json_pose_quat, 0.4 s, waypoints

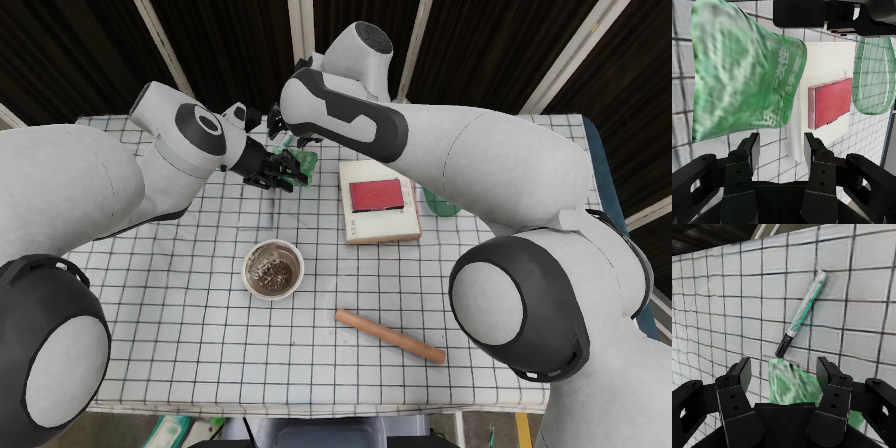R 718 60 127, 5 50 -86, 2 -86 -50, 58. L 612 45 114, -6 -67 -74, 1 -74 67, 40. Camera 218 -32 838, 38 -2 -93, -2 -100 1
{"right": {"position": [0.718, 0.060, 0.127], "rotation": [0.260, -0.965, -0.001, -0.025], "gripper": 0.058}, "left": {"position": [0.612, 0.045, 0.114], "rotation": [0.357, 0.934, -0.006, -0.027], "gripper": 0.040}}

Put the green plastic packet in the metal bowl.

{"right": {"position": [0.706, 0.079, 0.117], "rotation": [0.277, -0.961, -0.021, 0.008]}, "left": {"position": [0.618, 0.044, 0.124], "rotation": [0.351, 0.936, 0.018, 0.006]}}
